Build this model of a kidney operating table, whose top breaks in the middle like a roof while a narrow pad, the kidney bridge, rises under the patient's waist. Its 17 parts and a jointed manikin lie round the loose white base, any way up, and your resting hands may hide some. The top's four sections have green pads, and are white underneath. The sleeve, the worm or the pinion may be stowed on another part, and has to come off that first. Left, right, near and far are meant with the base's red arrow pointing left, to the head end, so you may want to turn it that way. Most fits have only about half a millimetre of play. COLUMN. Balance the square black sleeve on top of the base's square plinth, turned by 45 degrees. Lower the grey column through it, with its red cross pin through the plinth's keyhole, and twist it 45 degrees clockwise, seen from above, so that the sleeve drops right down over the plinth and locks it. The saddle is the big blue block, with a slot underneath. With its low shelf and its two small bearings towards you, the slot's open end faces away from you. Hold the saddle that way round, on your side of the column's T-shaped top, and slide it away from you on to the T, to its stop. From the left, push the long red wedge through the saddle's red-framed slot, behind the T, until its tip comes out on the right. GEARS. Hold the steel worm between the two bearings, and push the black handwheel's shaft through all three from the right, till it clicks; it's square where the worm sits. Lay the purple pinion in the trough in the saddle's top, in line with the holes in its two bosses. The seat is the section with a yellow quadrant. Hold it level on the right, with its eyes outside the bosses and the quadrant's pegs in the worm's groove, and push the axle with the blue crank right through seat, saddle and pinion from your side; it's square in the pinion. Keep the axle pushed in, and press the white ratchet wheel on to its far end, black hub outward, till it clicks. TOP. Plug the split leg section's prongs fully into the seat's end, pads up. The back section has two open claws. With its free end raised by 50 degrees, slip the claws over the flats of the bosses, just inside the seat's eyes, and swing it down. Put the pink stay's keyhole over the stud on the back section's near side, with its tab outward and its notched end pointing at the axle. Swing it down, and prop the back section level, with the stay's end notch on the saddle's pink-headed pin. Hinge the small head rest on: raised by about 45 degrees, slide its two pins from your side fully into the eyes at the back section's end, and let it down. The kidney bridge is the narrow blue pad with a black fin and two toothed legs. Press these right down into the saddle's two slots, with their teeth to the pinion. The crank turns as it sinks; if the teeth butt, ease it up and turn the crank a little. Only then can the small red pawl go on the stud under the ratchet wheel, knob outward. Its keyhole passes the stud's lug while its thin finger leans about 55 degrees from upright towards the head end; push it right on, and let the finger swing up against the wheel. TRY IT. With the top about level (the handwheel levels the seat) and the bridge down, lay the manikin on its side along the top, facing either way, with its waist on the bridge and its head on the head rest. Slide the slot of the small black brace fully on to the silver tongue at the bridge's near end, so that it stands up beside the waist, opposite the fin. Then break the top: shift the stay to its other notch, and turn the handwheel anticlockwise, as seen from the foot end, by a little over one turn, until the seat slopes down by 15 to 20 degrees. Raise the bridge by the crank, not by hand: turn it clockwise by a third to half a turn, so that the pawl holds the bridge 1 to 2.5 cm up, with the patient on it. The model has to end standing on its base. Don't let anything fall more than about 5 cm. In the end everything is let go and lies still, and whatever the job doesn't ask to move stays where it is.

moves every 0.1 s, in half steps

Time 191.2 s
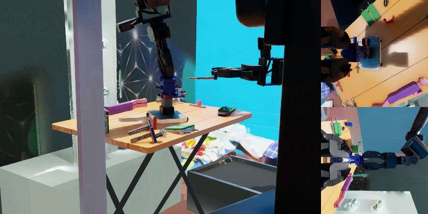C512 R545543602406497467467498594011e642485604 L507546588522597507473499596021e455453518

L501504498
hold
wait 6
L502500501503500500514
L502500501503500500508
L500500500500500500506
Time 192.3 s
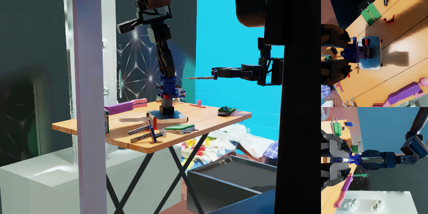C512 R545543602406497467467498594011e642485604 L507546588522597508473498596027e454454518

hold
hold
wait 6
L493474499
L487450497
L478454492501488496517
